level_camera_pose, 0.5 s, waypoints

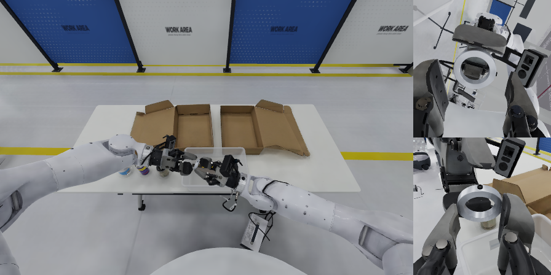R -33 553 272, -93 -12 36, 35 9 93, 41. L -57 544 278, 96 28 -3, 28 -93 26, 61. Camera 772, -1 81 59, 100 1 0
R492638318407488536535509593041 L486636320596528497528407526061

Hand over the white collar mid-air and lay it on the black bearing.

R492638318407488536535509593000 L488637318596528497528407526020
